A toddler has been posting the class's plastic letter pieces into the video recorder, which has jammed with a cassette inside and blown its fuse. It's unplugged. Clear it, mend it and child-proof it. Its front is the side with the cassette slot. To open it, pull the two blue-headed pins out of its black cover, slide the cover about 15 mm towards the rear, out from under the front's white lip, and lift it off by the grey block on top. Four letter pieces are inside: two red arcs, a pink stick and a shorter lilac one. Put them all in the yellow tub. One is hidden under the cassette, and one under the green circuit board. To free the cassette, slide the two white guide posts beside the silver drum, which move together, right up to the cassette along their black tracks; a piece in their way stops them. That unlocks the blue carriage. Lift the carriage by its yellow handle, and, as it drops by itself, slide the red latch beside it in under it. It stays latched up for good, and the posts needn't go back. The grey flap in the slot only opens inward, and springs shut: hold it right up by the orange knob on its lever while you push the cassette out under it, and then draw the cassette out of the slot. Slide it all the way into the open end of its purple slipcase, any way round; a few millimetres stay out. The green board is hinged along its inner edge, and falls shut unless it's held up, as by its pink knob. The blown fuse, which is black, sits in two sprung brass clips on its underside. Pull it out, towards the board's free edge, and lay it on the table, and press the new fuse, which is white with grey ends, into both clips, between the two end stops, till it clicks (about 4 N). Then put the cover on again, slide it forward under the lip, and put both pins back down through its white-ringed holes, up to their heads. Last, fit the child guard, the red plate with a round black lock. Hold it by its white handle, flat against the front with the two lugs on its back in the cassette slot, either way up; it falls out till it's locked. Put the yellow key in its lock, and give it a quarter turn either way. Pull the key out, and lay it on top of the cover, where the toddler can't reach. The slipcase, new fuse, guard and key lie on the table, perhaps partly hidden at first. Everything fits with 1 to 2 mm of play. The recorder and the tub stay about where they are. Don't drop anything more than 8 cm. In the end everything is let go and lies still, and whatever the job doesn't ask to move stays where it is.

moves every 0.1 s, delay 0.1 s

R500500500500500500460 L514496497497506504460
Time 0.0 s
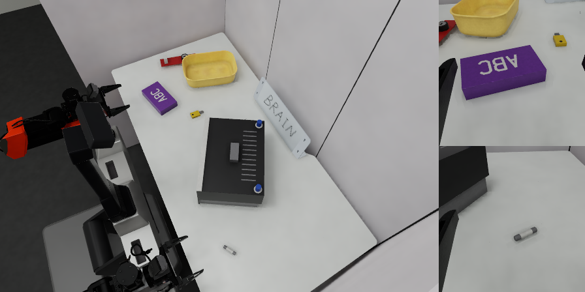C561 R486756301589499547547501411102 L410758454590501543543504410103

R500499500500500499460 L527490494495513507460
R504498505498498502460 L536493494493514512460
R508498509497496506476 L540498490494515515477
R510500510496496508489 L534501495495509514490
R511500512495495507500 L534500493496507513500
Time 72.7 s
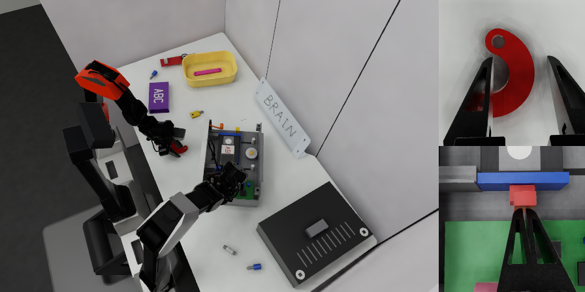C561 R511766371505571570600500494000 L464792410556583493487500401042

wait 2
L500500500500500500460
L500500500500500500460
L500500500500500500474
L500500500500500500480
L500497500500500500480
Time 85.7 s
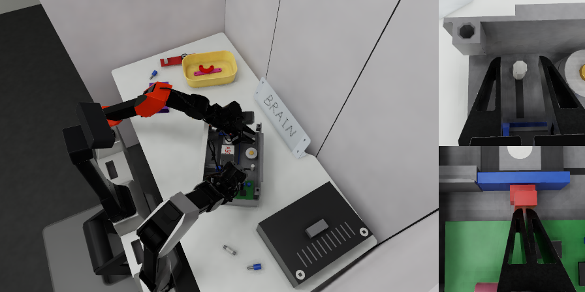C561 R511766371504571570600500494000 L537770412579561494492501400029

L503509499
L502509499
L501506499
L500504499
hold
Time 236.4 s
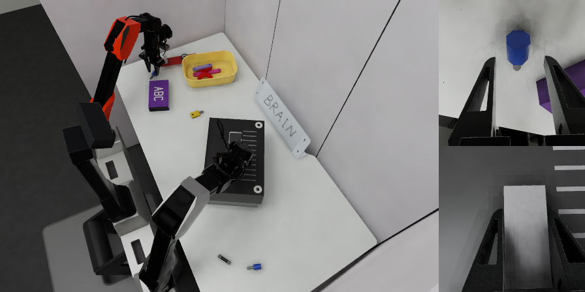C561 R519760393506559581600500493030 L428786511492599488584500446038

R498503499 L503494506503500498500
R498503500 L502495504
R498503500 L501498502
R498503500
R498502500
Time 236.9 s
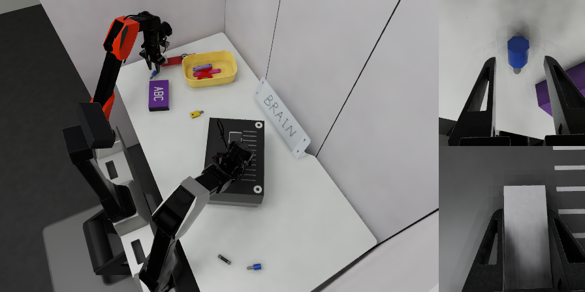C561 R519760393506559581600500493030 L429785513495600492584500446038

R499502500
R499502500
R498502500
R499502500
R499501500500499500540
R499500500500500500540
R501499500500500500540
R505499498500501500524
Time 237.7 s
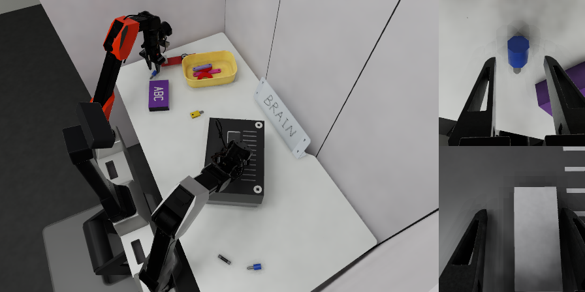C561 R517760393504559580600501495063 L429785513495600492584500446038

R505499498500501499509
R504499499
R503499500
R502499500
hold
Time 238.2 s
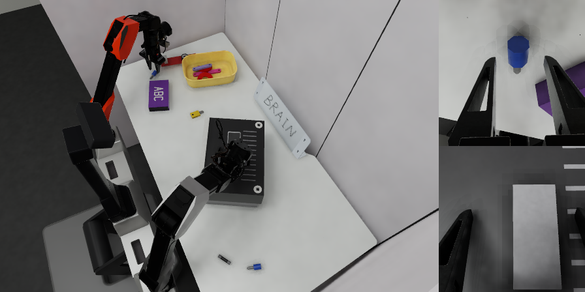C561 R517760393504560580600501494079 L429785513495600492584500446038

R501484500
R500470500
R501469501
R509475497501502500500
R516483492500504501500
R526492486500507502500
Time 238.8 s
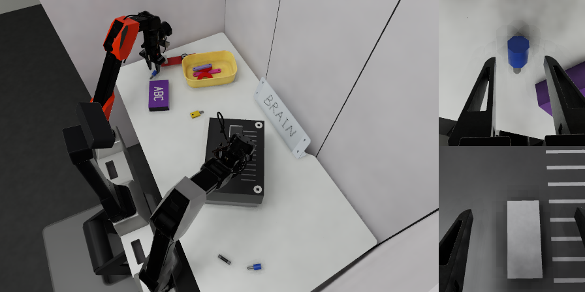C561 R519750392506560580600500493079 L429785513495600492584500446038

R531501482499508503500
R534507480498508504500
R524506486498505503500
R522507485499506502500
R525508481499507503500
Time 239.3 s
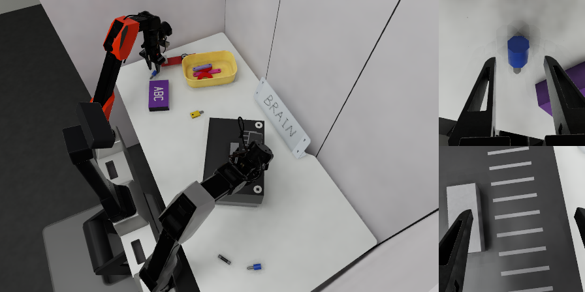C561 R533749384513560579598503481079 L429785513495600492584500446038

R530508477499508503500
R522508483498506503500
R520508483498505503500
R523509479499506503500
R528510474498508503500
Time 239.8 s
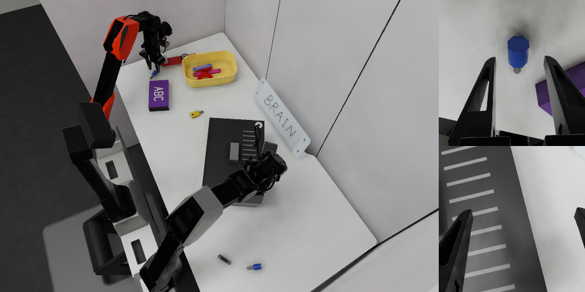C561 R544751375519562576596506471079 L429785513495600492584500446038

R520509481498506502500
R518508481499505502500
R520510476499506503500
R524511470498508503500
R517509479498506502500
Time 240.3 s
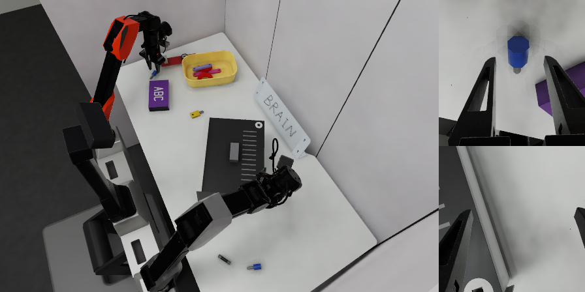C561 R555754364525564573592509461079 L429785513495600492584500446038

R515509479498506503500
R516511474498506503500
R520513468498508503500
R514511477498506503500
R511511477498506503500
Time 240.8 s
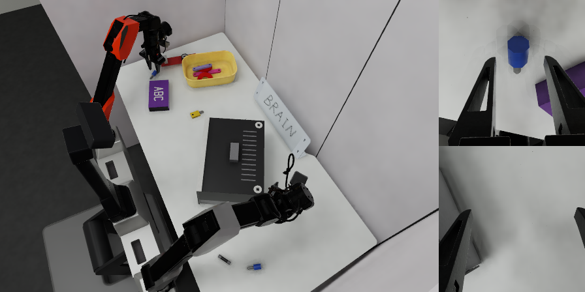C561 R563758352531567568586511451079 L429785513495600492584500446038

R512512472497507503500
R515514465497508504500
R510511475498506504500
R508512476497506504500
R507514471496506504500
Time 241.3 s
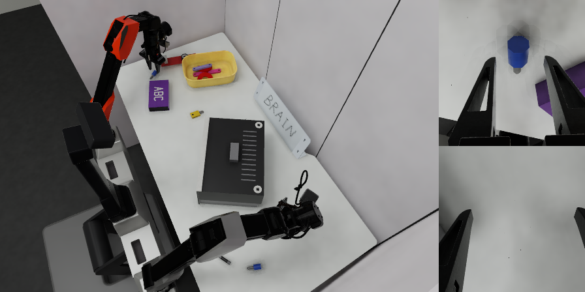C561 R569763339534571562580512441079 L429785513495600492584500446038

R508516465496508505500
R506513474497506504500
R501513476496506505500
R497516471494507506500
R496519466493508507500
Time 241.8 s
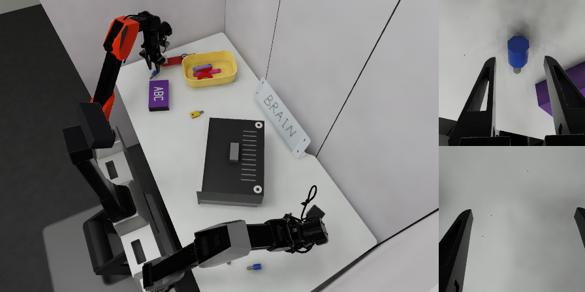C561 R572768326536577553572513432079 L429785513495600492584500446038

R497514476496506505500
R490515480495506508500
R482518476491508511500
R483515481493506510500
R478513486492506511500
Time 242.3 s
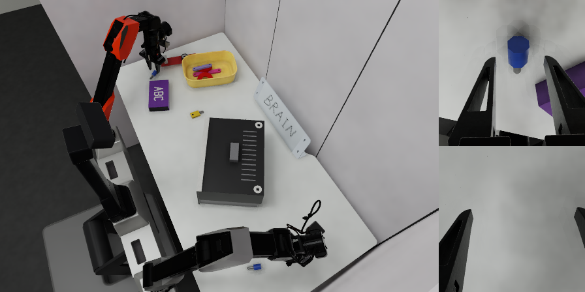C561 R568775313532586539563512423079 L429785513495600492584500446038

R472513487489507513500
R465511490489508515500
R465507493490509514500
R466502493490510513500
R467499493490511513500
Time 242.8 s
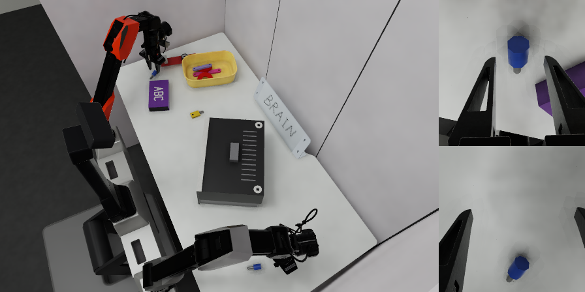C561 R554781306516597518546509412079 L429785513495600492584500446038

R470497492492512513500
R473497491492513512500
R478497488493515511500
R480499489494514510500
R488501492496509506500
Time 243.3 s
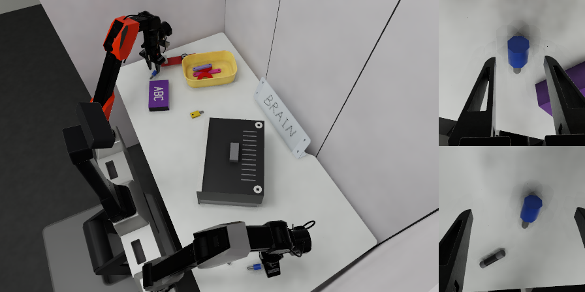C561 R540779300497600503522503403079 L429785513495600492584500446038

R494505496498505503500 L500506500
R496508497499503502500 L500511500
R497509497499502502500 L499511500
R497508498499502502500 L499509500
R498507499499502502500 L499509500
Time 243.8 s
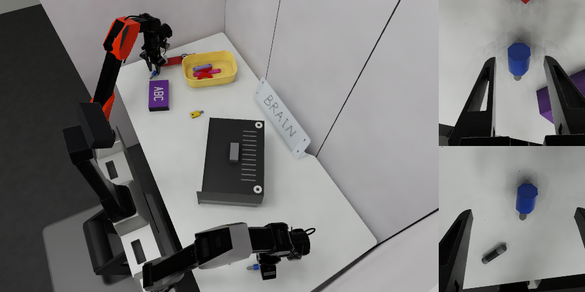C561 R538781299493600500515501401079 L429787513495600492584500446038

R498507498 L499509500
R498507498499502502500 L499508500
R497507498499503502500 L499508500
R498505499 L499506500
R499503499 L499503500
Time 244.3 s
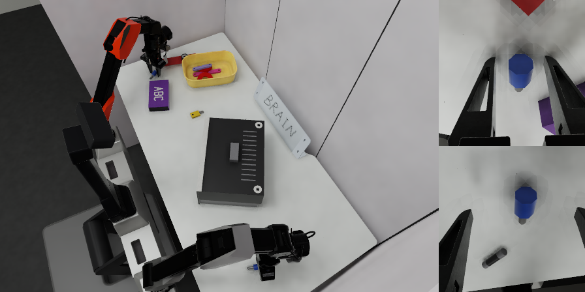C561 R537784298492600500512501401079 L429791513495600492584500446038

R499502499
hold
hold
hold
hold
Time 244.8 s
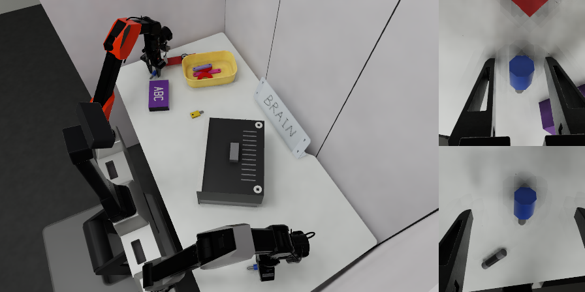C561 R537784298491600500512501401079 L428791513495600492584500446038

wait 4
R500506500500500500463
R500511500500500500463
R498513499500500500477
R498511499500501500494
R499508499
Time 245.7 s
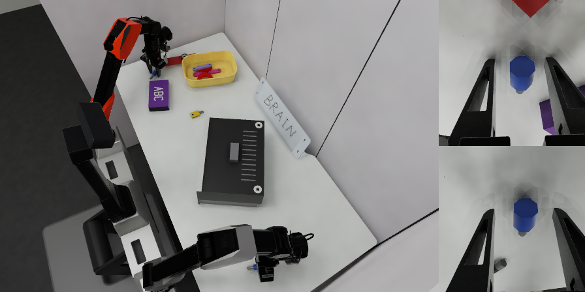C561 R537788298491600500511500401043 L428791513495600492584500446038

R500507500
R499508500
R499508500
R499505500
R499502500
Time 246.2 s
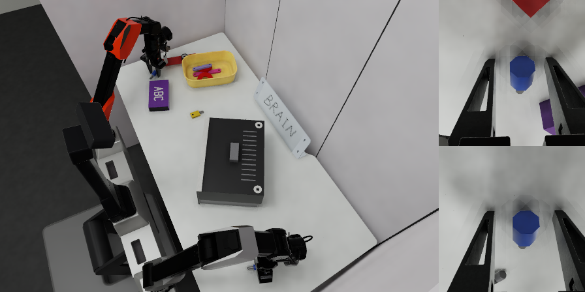C561 R537792298492600500510500401042 L428791513495600492584500446038

hold
hold
hold
hold
R501500500500500500460 L500500500501500499492
R501500500500500500460 L500500500501500499492
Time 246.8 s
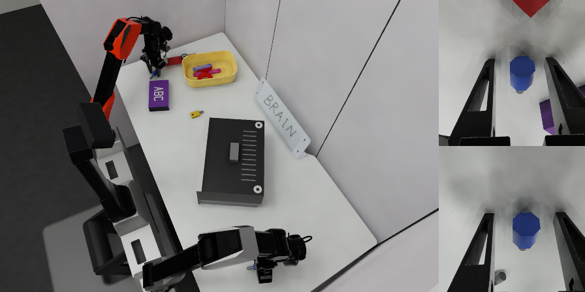C561 R537792298491600500510500401042 L428791513495600492584500446038

R500500500500500500473 L500499499500500500484
R499500500500500500483 L501499500500500500484
R500497500500500500483 L501497500500500500485
R501495500500500500483 L500495499500500500488
R500496500 L501496500500500500493
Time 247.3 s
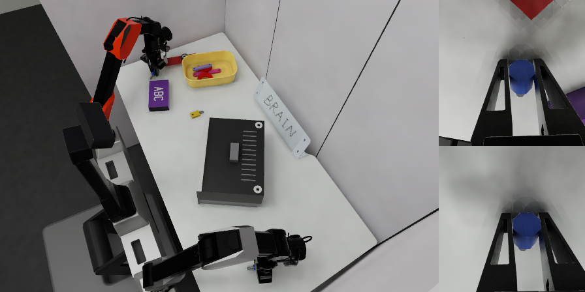C561 R536792297491600499510500401017 L428791513495600492584500446018

R500498500 L501498500500500500493
L501499500500500500493
hold
hold
L502488499501500499490
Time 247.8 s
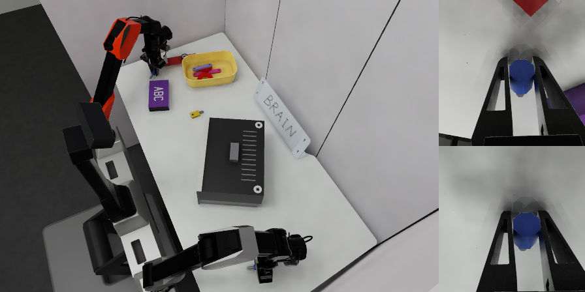C561 R537792298491600499510500401017 L428791513495600492584500446018

L504476498501501499490
R499491501 L517474494503504495490
R500484502 L530478491505506492490
R502480503 L534482487505507491490
R506481509501497495490 L534483485505507491490
